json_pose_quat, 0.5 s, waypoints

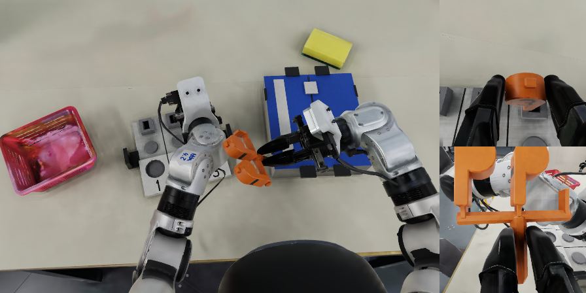R 285 -28 172, -20 97 -16, 98 20 -3, 14. L 452 97 73, 83 21 -51, 24 -97 -1, 30. Camera 76 54 682, 41 -2 -91, -4 -100 0
{"right": {"position": [0.285, -0.028, 0.172], "rotation": [0.510, -0.490, -0.583, -0.400], "gripper": 0.014}, "left": {"position": [0.452, 0.097, 0.073], "rotation": [0.064, -0.863, -0.101, -0.491], "gripper": 0.030}}

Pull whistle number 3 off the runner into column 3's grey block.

{"right": {"position": [0.285, -0.029, 0.172], "rotation": [0.506, -0.491, -0.583, -0.403], "gripper": 0.000}, "left": {"position": [0.452, 0.093, 0.072], "rotation": [0.005, -0.870, -0.122, -0.477], "gripper": 0.000}}
